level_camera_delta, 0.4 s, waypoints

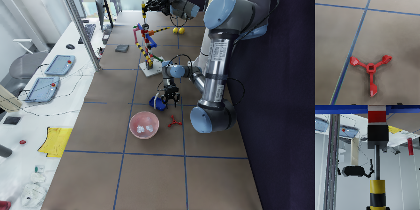R -96 489 1143, -87 22 -44, 45 -1 -89, 22. L 85 939 648, 11 83 -56, -98 0 -19, 59. Camera 1016, -1 82 58, 100 2 0

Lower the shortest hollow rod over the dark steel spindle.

R501506499500500500478 L500500500500500500501
